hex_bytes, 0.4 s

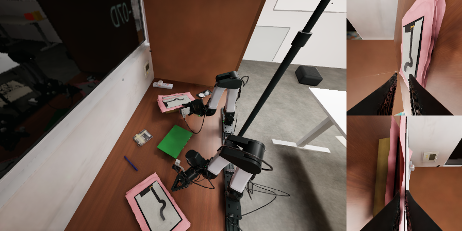R 80 736 804, -64 28 71, -13 -96 26, 8. L 5 756 204, -78 32 -53, 25 95 20, 21. Camera 835, 0 73 69, 100 0 0

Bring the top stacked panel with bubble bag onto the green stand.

81D9667B280D7F8807FFF800800800800800800C20
